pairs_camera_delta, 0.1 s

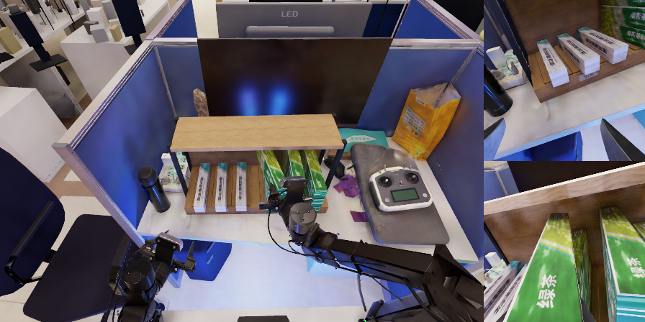R 109 74 756, -24 -65 72, 96 -4 28, 33. L -195 244 760, 27 -53 80, 93 35 -8, 88. Camera 849, -3 -66 -75

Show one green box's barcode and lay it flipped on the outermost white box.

R: position x=+3 y=+15 z=-13 rotation rx=-2.9 ry=-11.4 rz=-0.4 grip=-11 | L: position x=+18 y=-9 z=-8 rotation rx=+5.1 ry=-1.0 rz=+11.4 grip=-5
